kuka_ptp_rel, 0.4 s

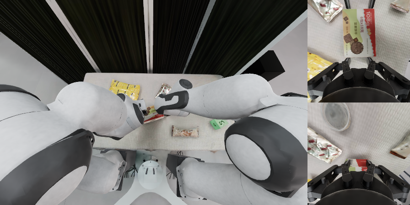R joints -13 12 37 -152 22 160 25, 365 -55 47, -10 22 -97, -93 -38 1, 55. L joints -8 4 -24 -165 -68 173 60, 309 109 42, 6 -20 -98, -94 -35 1, 55. Camera 96 4 849, 37 2 -93, 9 -100 1

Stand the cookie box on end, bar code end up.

R: PTP_REL {A1 0.50, A2 -0.13, A3 -0.48, A4 -0.02, A5 0.20, A6 0.02, A7 -0.01}
R: GRIP(55.2)
